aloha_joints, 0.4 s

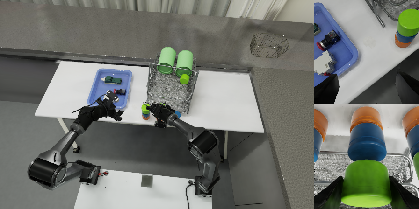R joints 46 106 -78 -34 46 -112, 369 -43 126, 55 -1 -83, 5 100 2, 51. L joints -13 70 -48 -13 35 33, 308 194 203, 59 -25 -77, -56 -81 -17, 74. Camera -142 -44 1011, 52 3 -85, 9 -100 2
[-0.219, 1.225, -0.846, -0.230, 0.604, 0.568, 0.74, 0.807, 1.854, -1.354, -0.590, 0.804, -1.947, 0.51]

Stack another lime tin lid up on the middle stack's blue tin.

[-0.219, 1.225, -0.846, -0.230, 0.604, 0.568, 0.74, 0.810, 1.885, -1.352, -0.569, 0.809, -1.947, 0.40]
